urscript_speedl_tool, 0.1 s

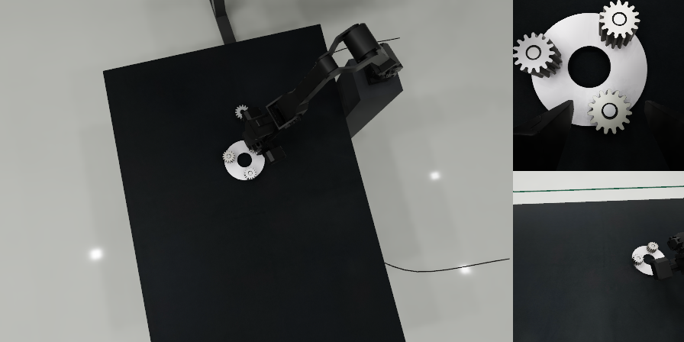R 0 1129 269, -40 89 -22, -48 0 88, 60. Camera 1185, 0 99 16, 100 0 0

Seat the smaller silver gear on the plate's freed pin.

speedl(in_tool([0.030, 0.000, -0.051, 0.00, 0.00, 0.00]), a=5)
rq_move(77)
